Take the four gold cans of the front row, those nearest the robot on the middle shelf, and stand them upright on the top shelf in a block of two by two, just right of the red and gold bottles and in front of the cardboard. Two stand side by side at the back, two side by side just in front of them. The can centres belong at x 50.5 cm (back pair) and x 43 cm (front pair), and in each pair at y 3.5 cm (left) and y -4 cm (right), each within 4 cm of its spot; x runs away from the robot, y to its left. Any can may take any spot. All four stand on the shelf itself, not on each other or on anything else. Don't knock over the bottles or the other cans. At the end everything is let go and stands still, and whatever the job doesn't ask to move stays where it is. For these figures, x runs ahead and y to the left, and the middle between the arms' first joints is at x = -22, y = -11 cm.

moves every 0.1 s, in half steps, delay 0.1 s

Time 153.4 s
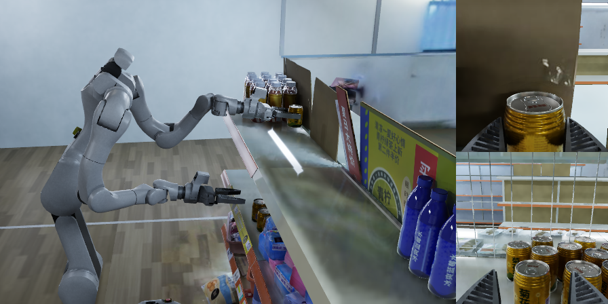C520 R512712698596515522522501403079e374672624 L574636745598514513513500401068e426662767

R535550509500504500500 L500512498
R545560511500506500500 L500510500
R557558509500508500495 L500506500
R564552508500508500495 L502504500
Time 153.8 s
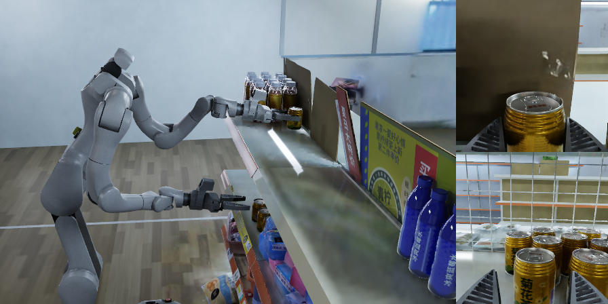C520 R519722700597515520520500402078e382674630 L573638745598514513513500401068e425662767

R562532507
R558518507
R542508504
R530504502
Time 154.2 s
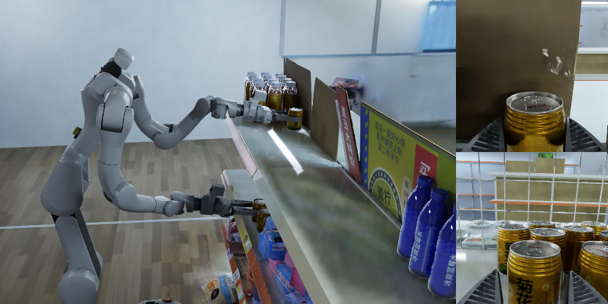C520 R530728702597514517518499402074e392676638 L574639745598514513513500401068e425662767

R516506500 L500500500500498500514
R510506500 L500500500500498500513
R504506499502500502460 L500500502500498500512
R503506496502500502460
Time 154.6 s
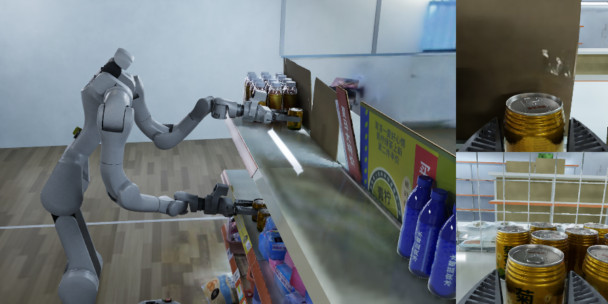C520 R533728703598514517518499402069e395676640 L574639745598514513513500401077e425663767

R501506496502500502460
R501506496502500502460
R501506496500500502460
R498506498
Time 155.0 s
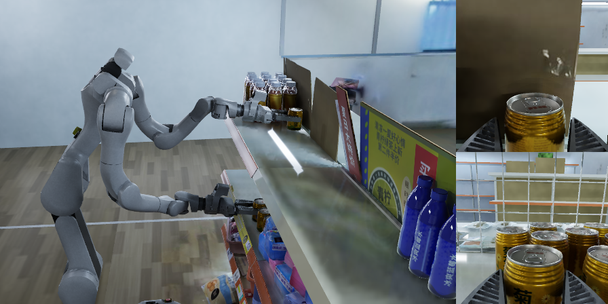C520 R533728703597514518518500402065e395676639 L574639745598514514514500401079e425663766

R498506498
R498506498
R498504498
R498504498
R498504498
R498504500
R498504500
R498504500
R498504500
R498504500
R498504500
hold
R494494499 L484498498
R490486499 L468496495
R480464497 L437492489
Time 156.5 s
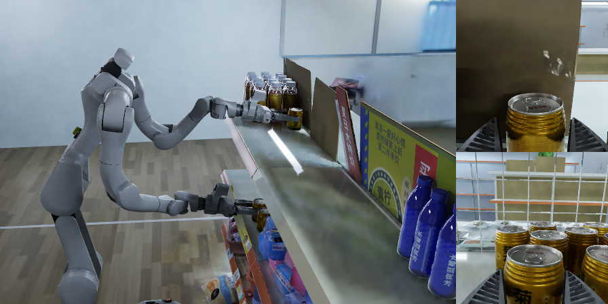C520 R532728702597515518518500402065e394676638 L572638745598514514514500401079e423663766

R474442496 L414492481
R461418490503498496490 L393494470496516497500
R449406486503494496490 L378496463497530493500
R440404481503480494490 L366502462499536494500
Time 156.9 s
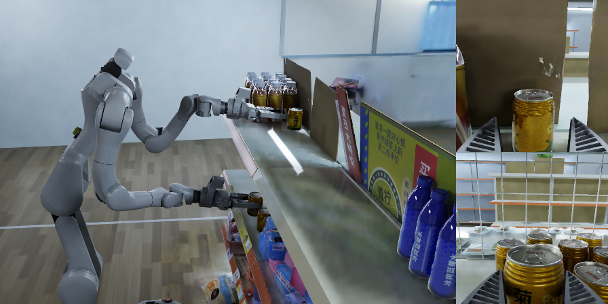C520 R527717700597515518518501402065e385675631 L554635742599512508508499400079e410667768

R437408476503470494490 L359500455497536491500
R429406461503466494490 L363502453497534493500
R419396461503462492490 L368508452497534495500
R415390461503460492490 L374506453497532495500
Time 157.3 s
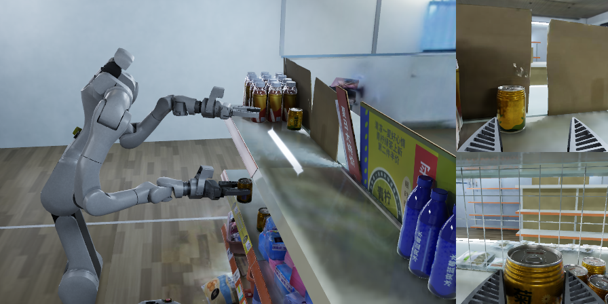C520 R514698693592512538538502408065e373669608 L528632736599504484484498401079e375663778

R412386465503458492490 L377508455497532495500
R423374476505464493490 L392516464497532493500
R429368485505468493490 L403524469497532493500
R450360495507482493490 L410554480498524500500
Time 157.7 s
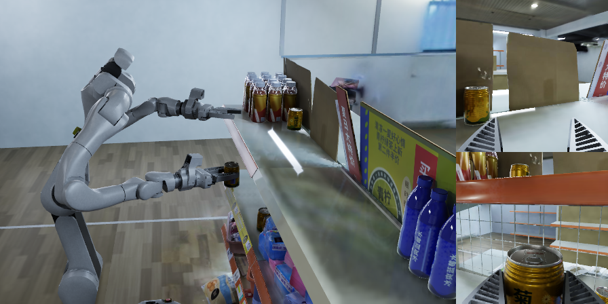C520 R501675684580507560560501420065e368655581 L505632728592499461461498408079e344650775

R465358503507492495490 L412576483500516502500
R483358504507498495490 L439608489501506506500
R491356507505498495490 L467632493501500508500
R516366517505500495490 L496636485503500509500
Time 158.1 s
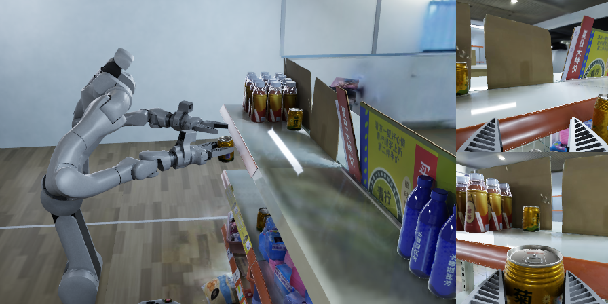C520 R496647683577502564564502423065e369646572 L491650724588501453453498412079e331642768

R533378525507500493490 L515632478503502507500e534540503
R553404526503500492490 L540614460503502505500
R561428527499502494490 L557604446504504503500
R566450530499502496490 L566592437504504501500
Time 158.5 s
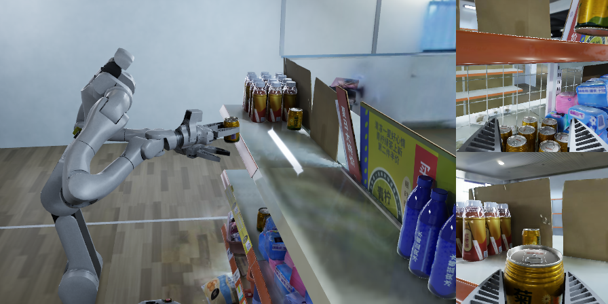C520 R503631688577502564564504423065e384655574 L495679717587508452452496412079e337650767

R572456533499502494490 L573588434504502501500
R590472536499504496490e647536542 L575582432502502500500
R601478541498502498490e644526554 L577582435502502500500
R620478548499502496490 L567568445502502500500
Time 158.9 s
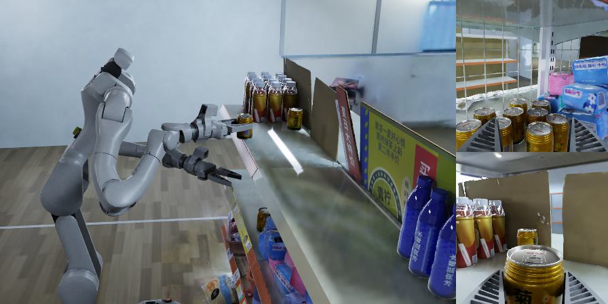C520 R517631696577506564564503423065e411665582 L508700701585512449450496414079e354664763

R629480556498504498490 L557554456502502500500
R635478555498506500490 L543536468
R635474557498504500490 L532524476
R632480560500502500490 L520512485
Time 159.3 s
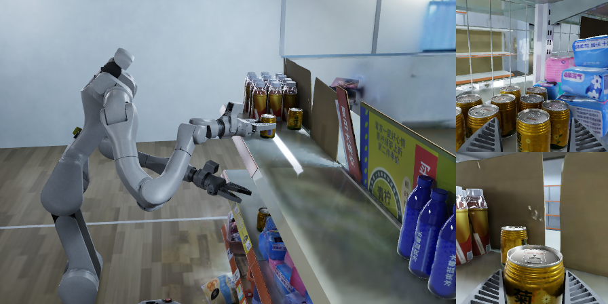C520 R542634707578511562562503422065e436667598 L517712692585514448448497414079e366671759

R630482562498504500490 L513502492500500500500
R611480553 L507496497
R592476546500502498490
R568478534
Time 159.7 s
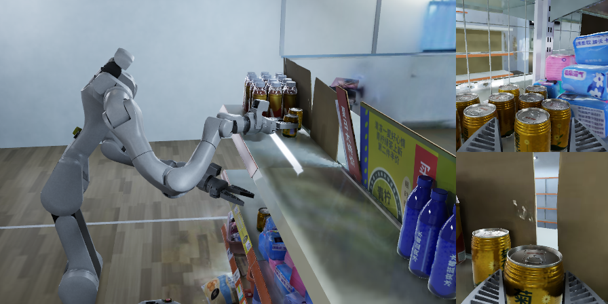C520 R565636718578515560561502421065e452663612 L519714691585514449448497414079e369673758

R550478528500500498490
R532478519
R519478511e511494522
R509480509e504498515
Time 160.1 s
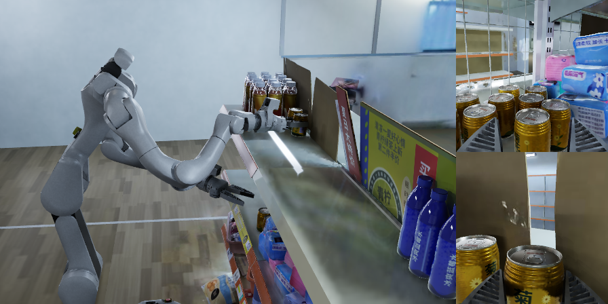C520 R574636722578516560560502420065e458659617 L519713691585514449448497414079e369673758

R503482505
R501486504
R499484504
R499484504
R499484504
R502486502
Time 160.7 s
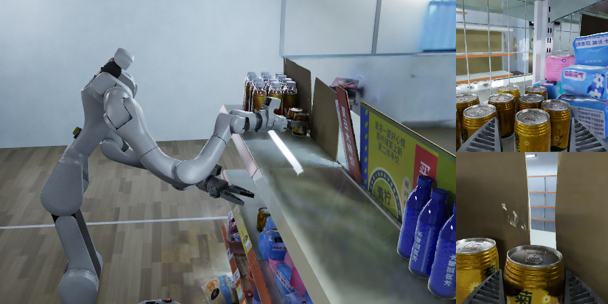C520 R575635723578516560560502420065e458659619 L519713691585514449448497414079e369673758

R502488502
R500492502
R500496500
hold
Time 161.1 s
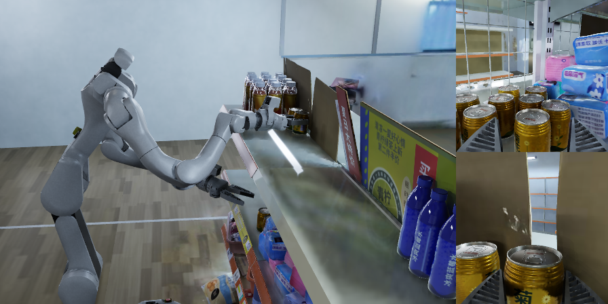C520 R575634723579515560561502420065e458659619 L519713691585514449448497414079e369673758

hold
hold
R500506500 L511516496500502500500
R500512500 L520530491
R500518500 L531544484500506498500
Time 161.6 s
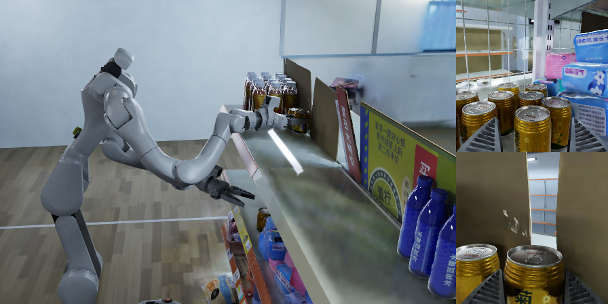C520 R575633723579514560561502420065e458659619 L521716690584514448448497415079e372673757

R500524498 L539552480500508498500
R500520498 L550548477500506498496
R500518498 L557540472499504496500
R500514498 L553522470
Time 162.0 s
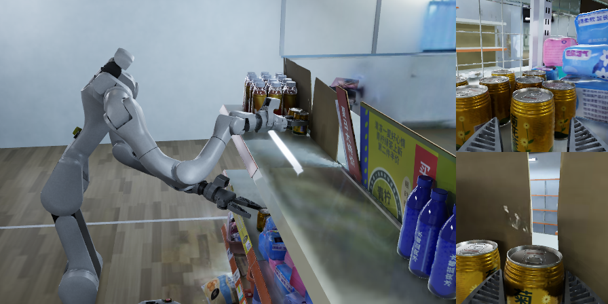C520 R575635723579514560561502420065e457660619 L528727686582515445445497417076e384676755

R498514498 L549508473
R500512498 L536498479
R500510498 L526496488
R500510498500500502516 L515496492
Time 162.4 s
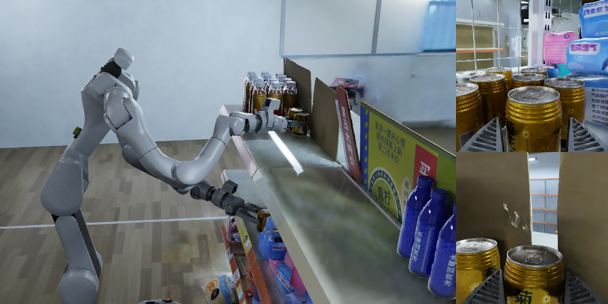C520 R575636723579514560561502420065e457660618 L536730681582514444444497417075e395676751

R500508498500500502516 L509496497
R498508498500500502515 L502496498500500500460
R500508498 L500496500500500500460
R500506500 L498498500500500500460
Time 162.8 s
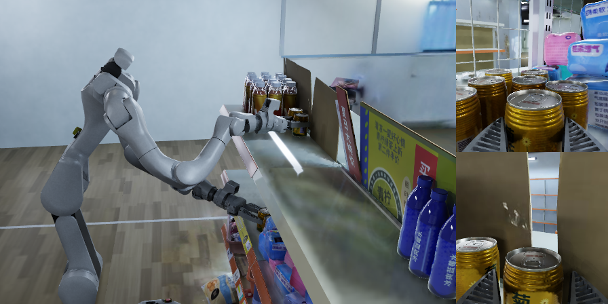C520 R575636723579514560561502420079e457660618 L538730680582514444444497417065e397676751

R500504500 L498500502500500500460
L500500502500500500460
hold
hold
hold
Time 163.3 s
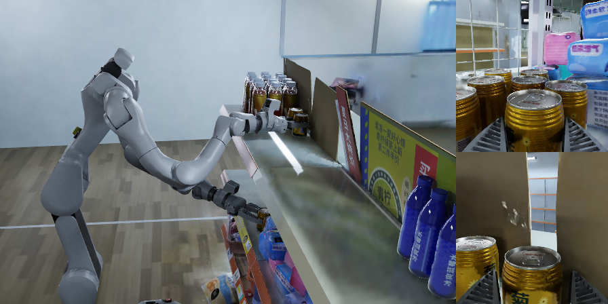C520 R575637723579514560560502420079e457660618 L538730680582514444444497417065e397676751

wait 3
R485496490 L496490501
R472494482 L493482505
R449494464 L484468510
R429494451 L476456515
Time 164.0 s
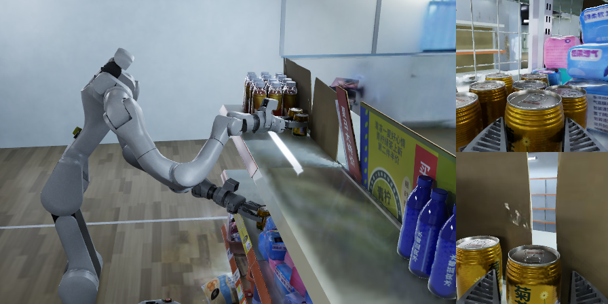C520 R571635720578514560561503421079e454661615 L537727681582513444444497417065e393676752

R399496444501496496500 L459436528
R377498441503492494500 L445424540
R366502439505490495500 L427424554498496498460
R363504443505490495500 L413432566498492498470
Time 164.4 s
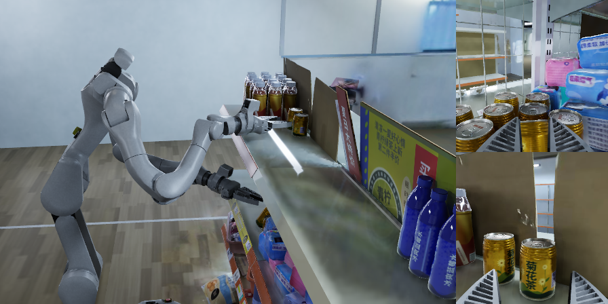C520 R551632708577510563563502422079e441666601 L530711688583512445445498417023e379674757

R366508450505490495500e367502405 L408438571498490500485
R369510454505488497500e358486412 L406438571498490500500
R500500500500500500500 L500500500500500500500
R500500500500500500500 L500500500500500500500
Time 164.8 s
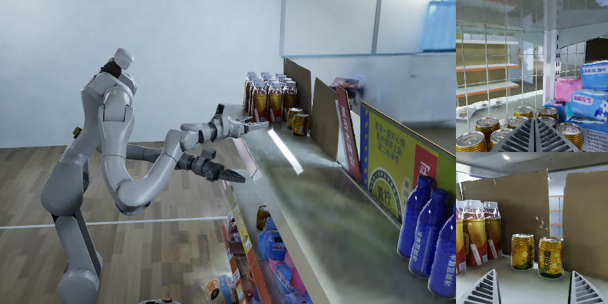C520 R529631699573505568568503427079e420666584 L516698701586509450450498414000e360668762

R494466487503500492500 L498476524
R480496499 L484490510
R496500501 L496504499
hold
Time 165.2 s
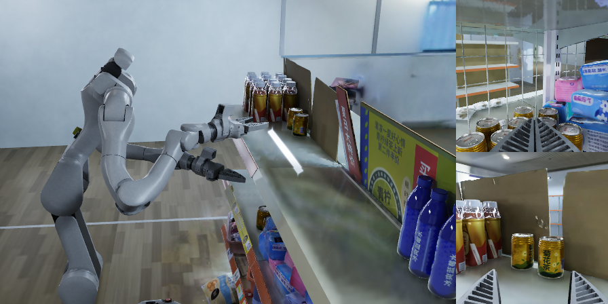C520 R529630698573504568568503427079e420665584 L516696702586508450450499413000e360668762

hold
L501512494500498502525
L504522488500498502525
L507540479501496504540
L512550474501492504529
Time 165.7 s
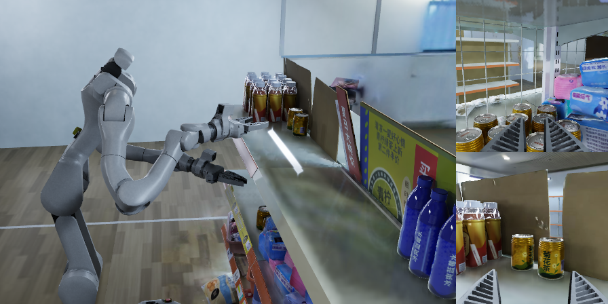C520 R529629698573503568568502427079e420665584 L516700700587510451451498413027e360668761

L513552470501492504540
L513552470501492504532
L511538477502494502518
L511528483500496502505
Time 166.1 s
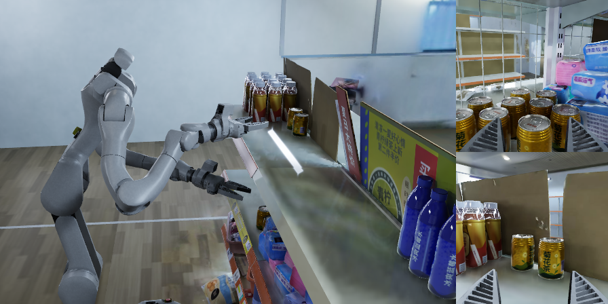C520 R529629698573503568568502427079e420665584 L517710694589513456456497410074e363671755

L508516489
L505508493
L503502496
hold
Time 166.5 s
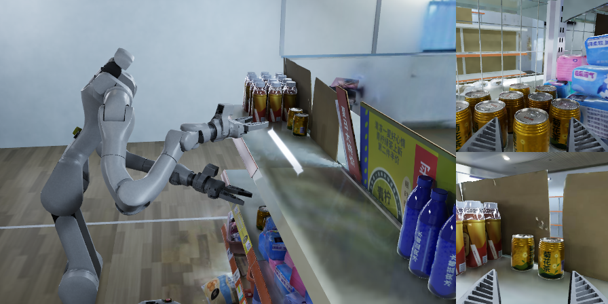C520 R529629698573503568568502427079e420665584 L518714692589514457457496410076e365673753

hold
hold
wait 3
L511516496502494500500
L522530489502490500500
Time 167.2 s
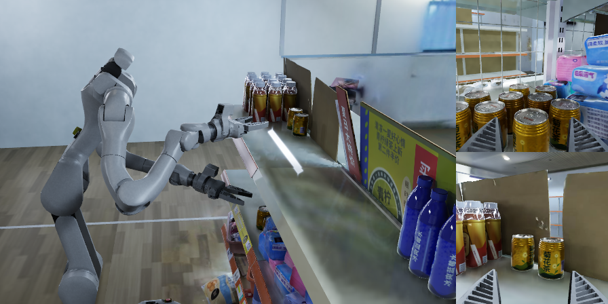C520 R529629698573503568568502427079e420665584 L519714692590514458458497409076e366673752

L533544483500486500500
L543554480500482498500
L554550478500482498500
L560542477500484500500
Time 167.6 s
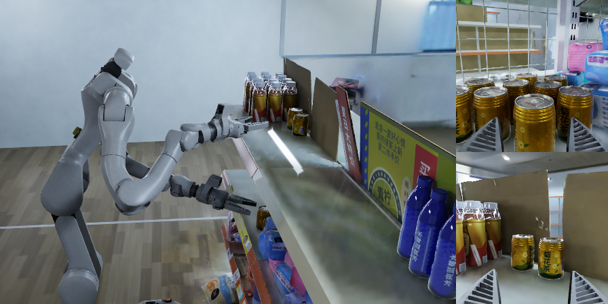C520 R529629698573503568568502427079e420665584 L525725689594515468468499405076e373676745

L560524479500492500500
L555512482
L542502490
L529498492
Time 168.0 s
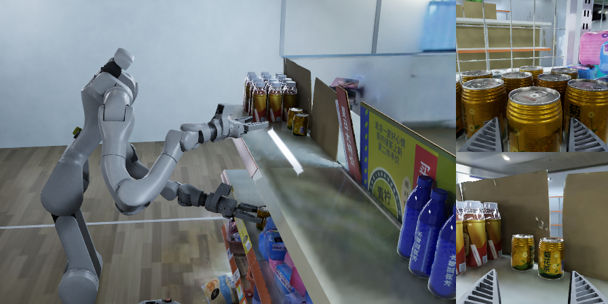C520 R529629698573503568568502427079e420665584 L536730685595515473472499404076e385678739

L515498496
L508500499
L502500498500500500460
L502500500500500500460
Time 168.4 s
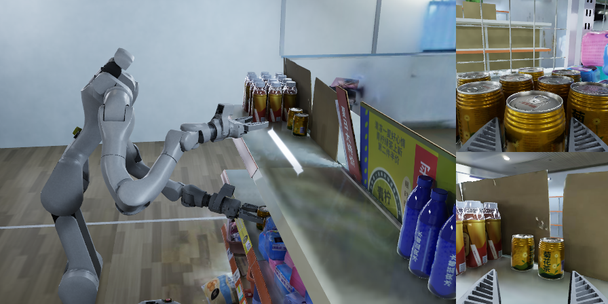C520 R529629698573503568568502427079e420665584 L539730684595515473472499404072e388678738

L500500500500500500460
L500500500500500500460
L500500500500500500460
hold
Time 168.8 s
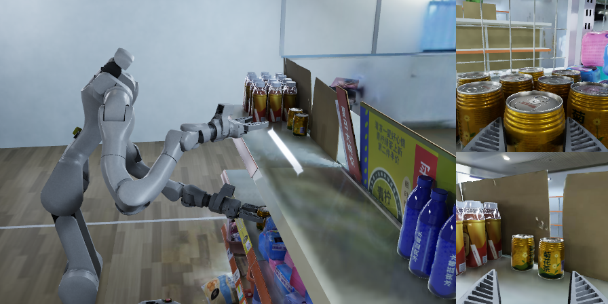C520 R529629698573503568568502427079e419665583 L539730684595515473472499404068e388678738

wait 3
R487500494 L496490501
R475500490 L491480503
R454502481502498498500 L481466505
R439504473 L473456508
R422516470502498500500 L454436523
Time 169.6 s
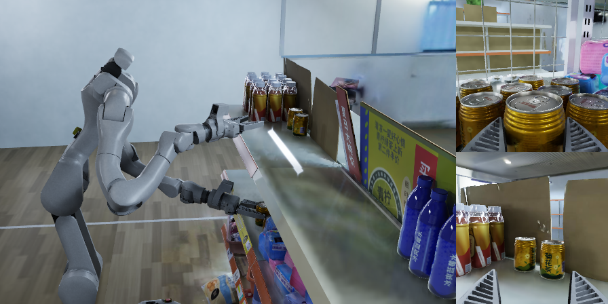C520 R522628695573501568568502427079e411663580 L537724685595514473473499404068e383678739

R416520469502498498500 L438424535500504500490
R415534471 L421422553498508498490
R417546471504498503500 L411426568496512497490
R423580472501498504500 L408430571498514498490
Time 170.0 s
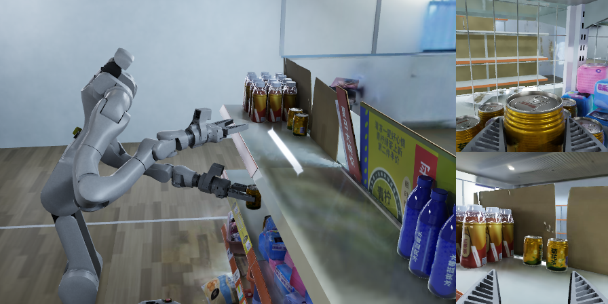C520 R507630689572497569569500428079e388656573 L525707694595511469469499405068e366674745

R430610469499498508500 L407430569498514498490
R457638477496500514500e432450494 L407428567498514498490
R482650485494502513500e475486502 L407426565498514498490
R509638483493506507500 L408422561496514497490
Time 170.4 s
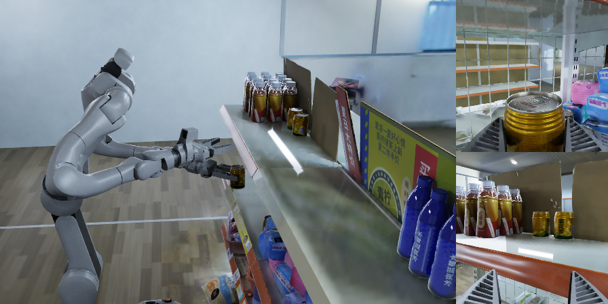C520 R495651685571502570570503429079e368645572 L508691710592508462462499408068e348663758

R527622480493512505500 L412414558497514495490
R538596473495528503500 L427398544497512495490
R543576468498542502500 L441384530497510495490
R550568465498546502500 L464376511497506495490
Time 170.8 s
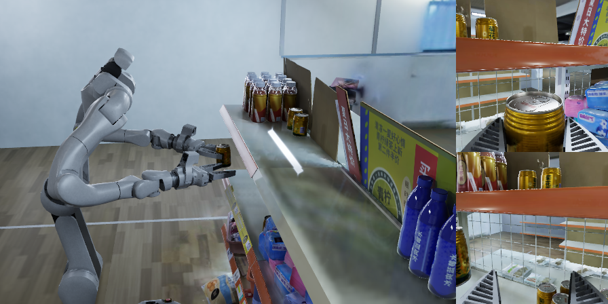C520 R498676682580508560560502420079e365651579 L494671724589504455455499411068e334648765

R554572462497546504500 L480372497494504497490e470462499
R556576462497546504500 L493366493495502495490e484476502
R556578462497546504500 L501366492495502495490
R554576462497546504500 L530384501496498497490
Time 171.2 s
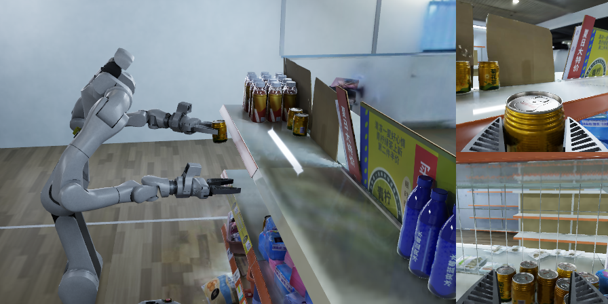C520 R507692675594511532532501405079e362660598 L491644726589499454454498411068e330641768

R554576464497546504500 L556400502498494498490
R547562471500538502500 L572436507502486500490
R539548480500532502500 L575466509505478505490
R529532484500524500500 L583490512505478507490
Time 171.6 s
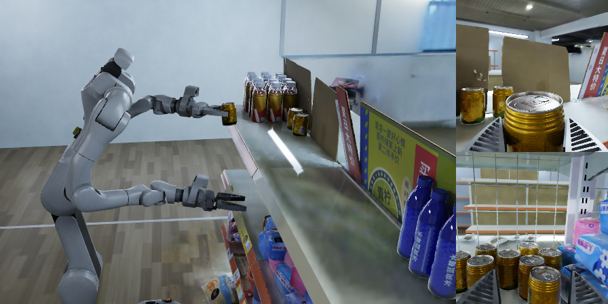C520 R515707668599515503503499400079e366668619 L503629729593500463463496407068e342648775

R524522489500518500500 L593498512505478505490e639540557
R517514492500510500500e508500552 L604504522505476507490e656534550
R512506498500506500500e499494544 L609504527505476507490
R502506498 L619500532507474505490
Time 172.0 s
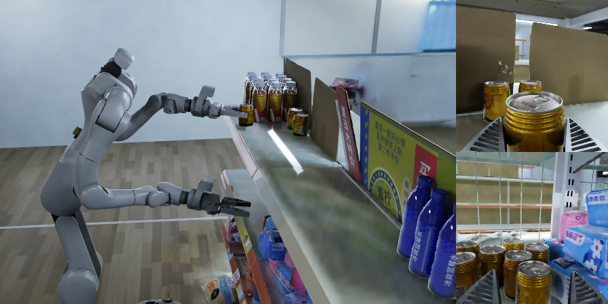C520 R519711666599514493493499400079e369670629 L522632733598507480481496402068e369657783

R500504498 L624500533505472505490
R501504496 L611494531503476505490
R501504496 L597490531504478503490
R501504496e493494519 L571492523504484503490
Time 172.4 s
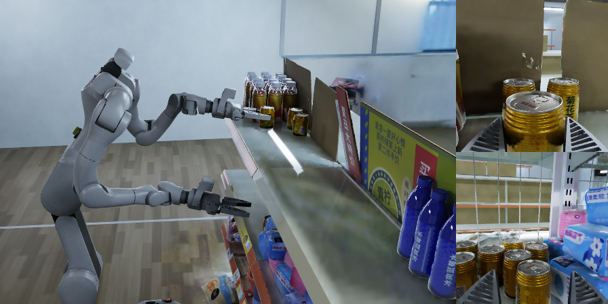C520 R519711666599515492492499400079e369669631 L545635739599513499499498400068e400662781

Re493492521 L552494516502488502490
R498504502 L531496511502492500490e537510471
L518498505e520512475
L507502497
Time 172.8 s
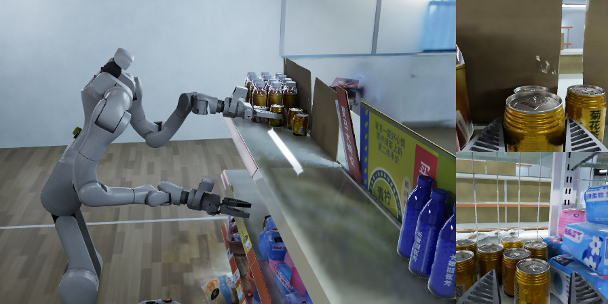C520 R519712666598515492492499400079e368668633 L554635742599514507507500400068e412663776

hold
hold
hold
hold
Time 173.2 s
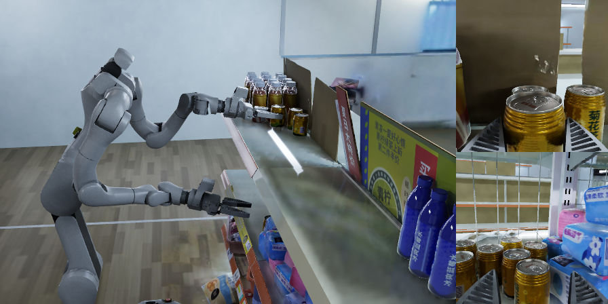C520 R519712666598515491492499400079e368668634 L554635742599514507507500400068e412663775

hold
hold
R510514498500500500496 L500506500
R523530497 L500512500
R539544498502500500495 L500514500
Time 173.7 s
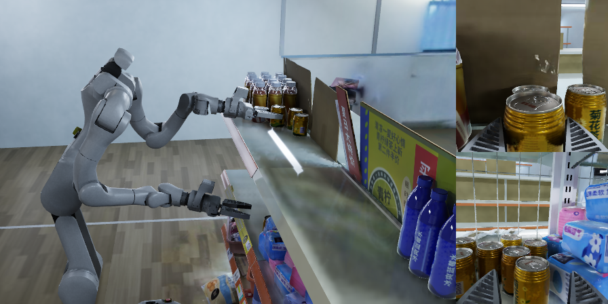C520 R520714666598515492492498400077e370669634 L554636742599514507507500400068e412663775

R549554495 L500512498
R561552495 L500510498e496508489
R570544494 L498508498e496508489
R567524496 L498508498
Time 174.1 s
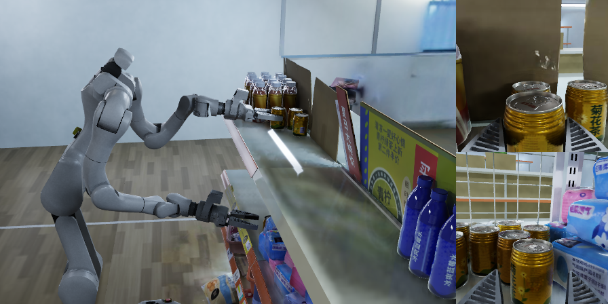C520 R529726665598516492492498400073e380673637 L555637742599514507507500400068e411664774

R559510497 L498504498
R545502497
R535498497
R522496499 L500502500500500500514
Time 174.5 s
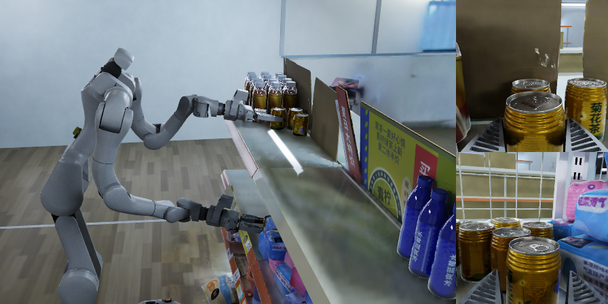C520 R538729664598516492492498400073e389675639 L555638742599514507507500400068e410665774

R512498498 L500500500500500500513
R506500499502500498460 L500500498498500500512
R506498499502502498460
R506498499500502500460
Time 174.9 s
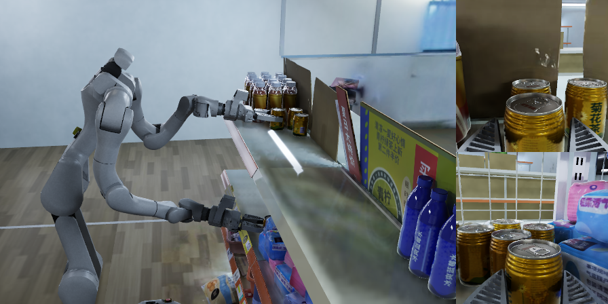C520 R540729664599515492492499400061e391675639 L555638742599514507507500400079e410665774

R504498499500502500460
R502498498500500500460
hold
hold
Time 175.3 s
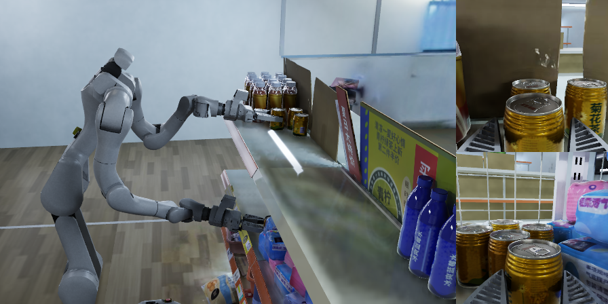C520 R541729663598515491491499400061e391675639 L555638742599514507507500400079e410665774

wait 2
R496490501 L486498500
R490478502 L472496498
R475460504 L446494494
R465444505 L427496491
